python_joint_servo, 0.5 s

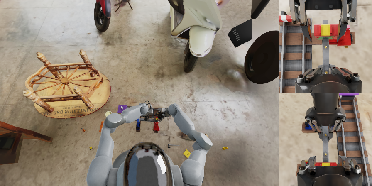R joints -20 59 -26 59 -4 -11 -61, 500 -123 131, 1 49 -87, 100 -4 -2, 59. L joints -4 -87 82 -43 -35 27 41, 500 -57 96, -1 -20 -98, -100 6 0, 16. Camera 46 17 1541, 47 1 -88, 0 -100 -1
right.servo_j([-0.355, 1.027, -0.456, 1.038, -0.063, -0.193, -1.072])
right.gripper.move(0.059)
left.servo_j([-0.062, -1.525, 1.440, -0.747, -0.602, 0.474, 0.724])
left.gripper.move(0.016)

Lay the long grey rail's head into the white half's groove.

left.servo_j([-0.061, -1.525, 1.439, -0.745, -0.604, 0.474, 0.724])
left.gripper.move(0.031)
